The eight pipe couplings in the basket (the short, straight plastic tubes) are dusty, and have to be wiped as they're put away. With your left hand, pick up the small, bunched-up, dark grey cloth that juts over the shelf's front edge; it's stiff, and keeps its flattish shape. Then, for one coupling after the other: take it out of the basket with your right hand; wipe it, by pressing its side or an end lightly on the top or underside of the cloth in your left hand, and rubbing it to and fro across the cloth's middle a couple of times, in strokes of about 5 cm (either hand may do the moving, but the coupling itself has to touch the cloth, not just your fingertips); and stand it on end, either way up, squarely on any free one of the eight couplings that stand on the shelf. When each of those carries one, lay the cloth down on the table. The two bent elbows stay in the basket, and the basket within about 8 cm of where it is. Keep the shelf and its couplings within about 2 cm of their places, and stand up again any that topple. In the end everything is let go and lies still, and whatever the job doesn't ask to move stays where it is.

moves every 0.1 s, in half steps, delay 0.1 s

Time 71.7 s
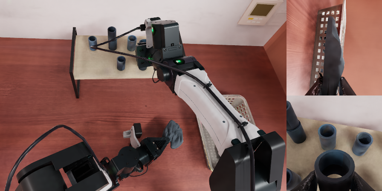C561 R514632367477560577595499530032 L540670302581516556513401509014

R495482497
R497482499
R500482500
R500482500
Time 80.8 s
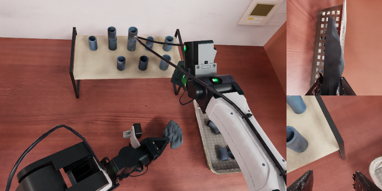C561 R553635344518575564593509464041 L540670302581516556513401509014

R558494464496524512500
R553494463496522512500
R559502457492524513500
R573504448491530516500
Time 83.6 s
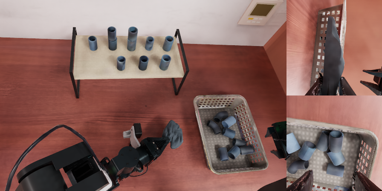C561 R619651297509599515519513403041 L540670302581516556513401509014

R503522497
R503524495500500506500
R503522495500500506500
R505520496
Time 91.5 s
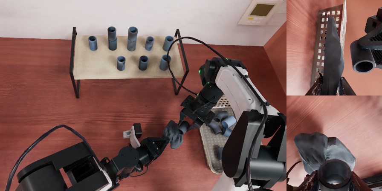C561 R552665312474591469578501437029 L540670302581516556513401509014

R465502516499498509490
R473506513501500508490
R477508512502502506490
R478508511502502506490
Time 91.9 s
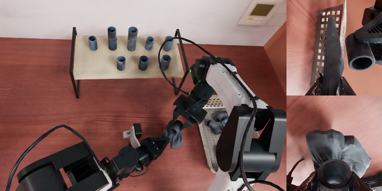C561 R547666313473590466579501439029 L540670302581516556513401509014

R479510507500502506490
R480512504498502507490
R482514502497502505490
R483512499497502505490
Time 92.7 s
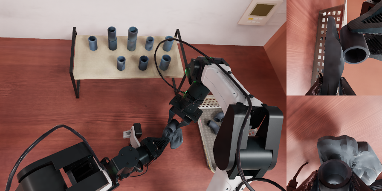C561 R545669315473591467579502439029 L540671302581516556513401510014

R489506497497502505490
R489504497497502505490
R489504497497502505490
R491504497497500505490 L500496500
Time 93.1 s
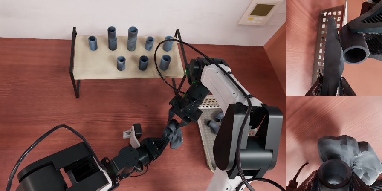C561 R544669315473591467579502439029 L540671302581516556513401510014

R491502499 L500496500
R493502498 L500494500
R496500499 L500494500
L502494499
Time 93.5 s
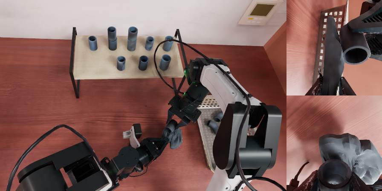C561 R544669314472590467579502439029 L540671303581517556514401510014

L502494499
L502492499
L502494499
L502494499
L502494499
L502494499
L502494499
L502494499
L502494499
L502494499
L502494499
L502494499
L502494499
L483494525502494499490
L466494549502488499490
L467492547502488499490
L453492562502480499490
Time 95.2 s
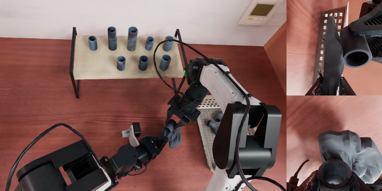C561 R542669314469589467579505439029 L538671305581517556513401511014

R510502499 L441494577502474499490
R513502500 L439494577502474499490
R515504499500500494490 L449492563502476499490
R516504497499500492490 L465494546502480499490
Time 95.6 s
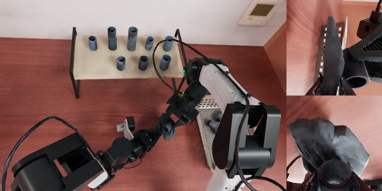C561 R541669315467589467578506438029 L533671311578517560512401512014

R516504497499500492490 L491492511502490499490
R516504497500500494490 L512494485503498501490
R514504497500500494490 L528494465503504501490
R510504499 L540494449502508499490
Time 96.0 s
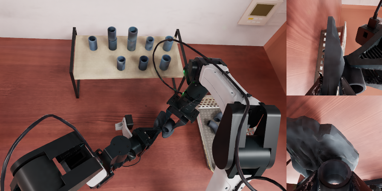C561 R542669314469589466579504439029 L533671311578517561512401511014

R505502503 L550494435502514499490
R500500506 L558494420502522499490
R494500513506502504490 L551494430501524497490
R490500514506504506490 L539492445501520497490
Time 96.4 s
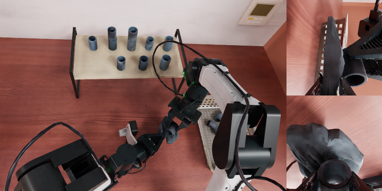C561 R545669312475589463580498440029 L537671305578517560514402511014

R485498513505504509490 L510492486501510497490
R485498513506506511490 L492492515501502497490
R485498511506504511490 L474492536501496497490
R486496509503504509490 L464492550501492497490
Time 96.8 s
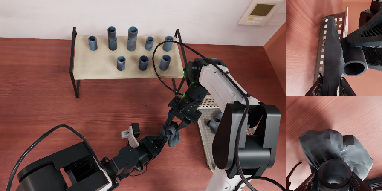C561 R544670314473590466580501440029 L538671305579517559514402511014

R492496501 L453492562501488497490
R497496497 L444492573501480497490
R500496494 L450490565504478499490
R506496492 L459490554504480499490
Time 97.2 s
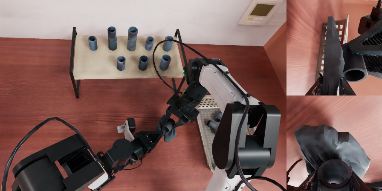C561 R542670315469589468579506439029 L534672309579517559513402512014

R508498491 L487490519504488499490
R508498493 L512490492504496499490
R508498493 L528492470504502499490
R507498496 L538490456504506499490
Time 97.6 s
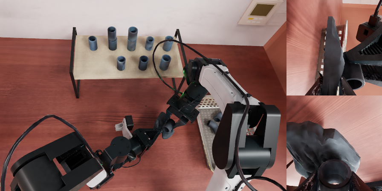C561 R542669314470589467579504439029 L533671310578517560513401511014

L547492440502512499490
R496500508 L556492427502520499490
R494500506 L548492435501520497490
R492500507 L535490454501518497490
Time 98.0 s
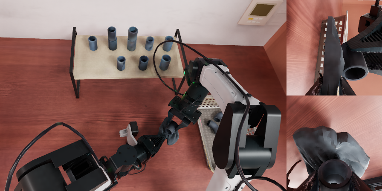C561 R544669313473589464580500439029 L538672304579517559514401510014

R492498507 L508492493501508497490
R493498504 L489490523501500497490
R492498503 L474492542501494497490
R494498500 L462492557501490497490
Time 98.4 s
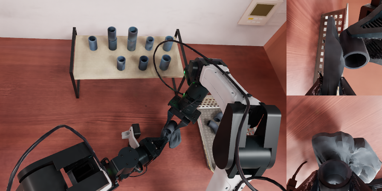C561 R543670315470590467579504439029 L538671304580517558513401510014

R499498496 L449492570502482499490
R503498491 L439492582502476499490
R509480491502494493490 L447492570502476499490
R516462492509488491490 L460492551502480499490
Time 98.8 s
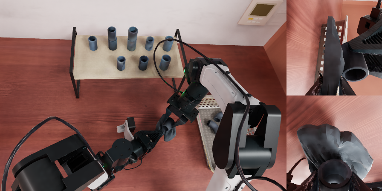C561 R541669316466589469578508438029 L534671310578517560513401511014

R516440505523482488490 L487492519502490499490
R513418521538476487490 L504494499503496501490
R507406540549472490490 L505500496
R496404552554470491490 L502504499
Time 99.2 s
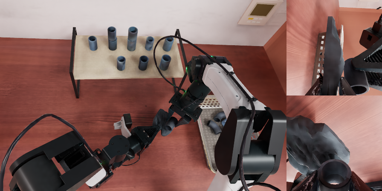C561 R543662317472593476583510445029 L532670313577515562511401510014

R491412556554468491490 L502506499
R489418556553468489490 L502506499
R490418558555470488490 L502504499
R488414559557470487490 L502504499
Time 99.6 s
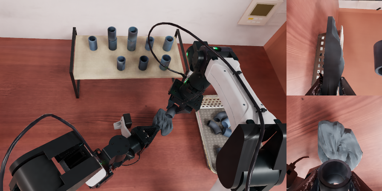C561 R541655325476597492589519458029 L532670313576515563511401510014

R488410559557470487490 L502504499
R487408557556472485490 L500504500
R489408556556472485490
R489406554556474485490
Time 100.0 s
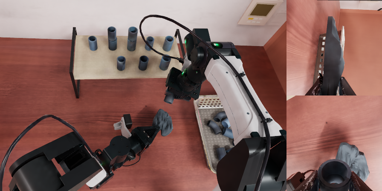C561 R538647334479597514594524476029 L532670313576516563512401510014

R488410559556474484490
R485414562558476483490
R482422567557478481490
R484430565555480482490
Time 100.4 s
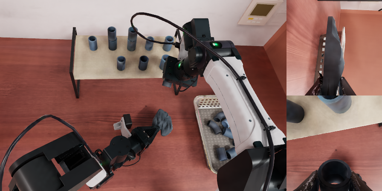C561 R535638348481589541597522496029 L532670313575516564512401510014

R485442562552482480490
R485454558548482480490
R485460549544484479490
R487462542538486481490
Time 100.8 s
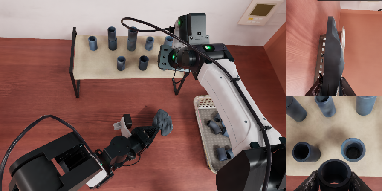C561 R531633360481577561598517509029 L532670313575516564512401510014

R490470533532488483490
R495478516520492485490
R496486512515494487490
R492484515517496488490
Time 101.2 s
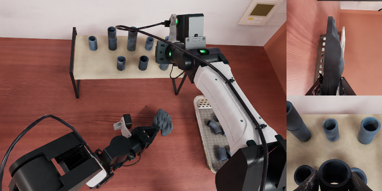C561 R530630367482567572598509517029 L532670313575516564512401510014

R491486518516496491490
R492494513511496490490
R494496513511496490490
R494498513511496490490
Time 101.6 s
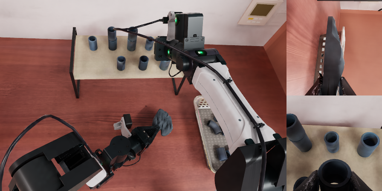C561 R529628371481561577598505520029 L532670313575516564512401510014

R493498511509496491490
R492498509508498493490
R493500504506498494490
R496500499503500495490
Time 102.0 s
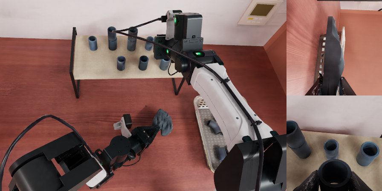C561 R528627373481558579598502522029 L532670313575516564512401510014

R495502497
R495500497
R497498497
R497498499
hold
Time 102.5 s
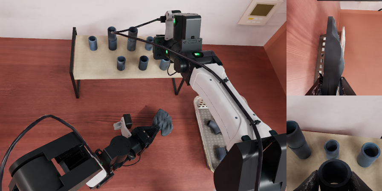C561 R528627373481558579598502522029 L532670313575516564512401510014

hold
hold
hold
hold
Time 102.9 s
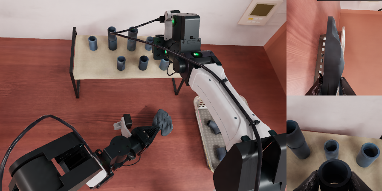C561 R528627373482558580598500522029 L532670313575516564512401510014

R495498510506508500490
R492496522515516499490
R489500537522526501490
R492510547523536501490
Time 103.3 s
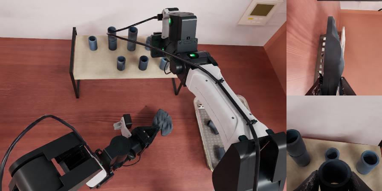C561 R526625375485552584598498519029 L532670313575516564512401510014

R498516551524544503490
R502516550524548503490
R506508551527550504490
R509496552529550505490
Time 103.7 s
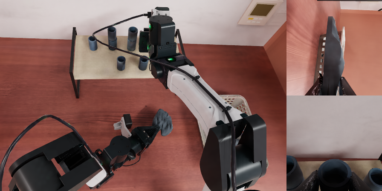C561 R521629385503537593600496499029 L532670313575516564512401510014

R513480538525540504490
R518482522518526504490
R519486513513516506490
R516496509508510506490
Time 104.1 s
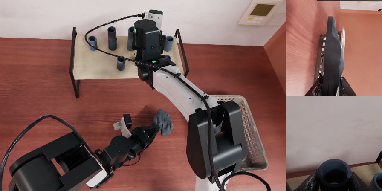C561 R521631389515530594599495485029 L532670313575516564512401510014

R511510507504506505490
R508518506504506505490
R508524506501504504490
R509530503
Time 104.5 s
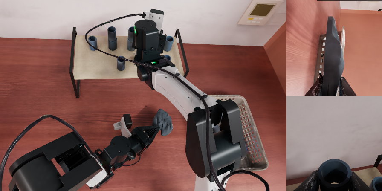C561 R522631390517526595598497483029 L532670313575516564512401510014

R508530504
R508524504
R508518504
R509512501
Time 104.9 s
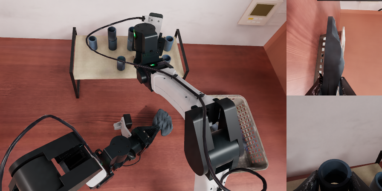C561 R522634390517527595598496483029 L532670313575516564512401510014

R509508503
R509508503
R508506504
R508506504
R507506502
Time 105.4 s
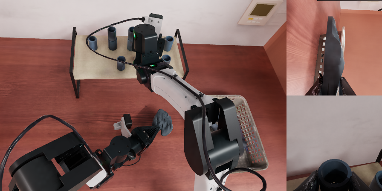C561 R522634390517527595598497483029 L532670313575516564512401510014

R507504502
R504502501
hold
hold
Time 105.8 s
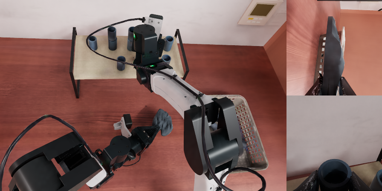C561 R522634390517527595598498483029 L532670313575516564512401510014

R503508501
R503514501
R502514499
R502510499
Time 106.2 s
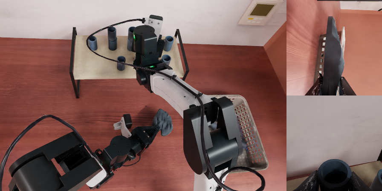C561 R522636390517527595598499482029 L532670313575516564512401510014

R502504499500500500515
R502504499500500500515
R502504499497500499512
hold
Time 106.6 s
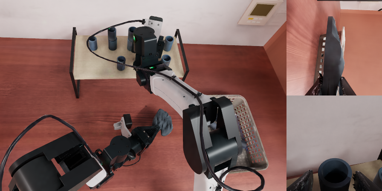C561 R522636390517527595598499482042 L532670313575516564512401510014

hold
hold
R503454501507500502500
R501408502516500505500
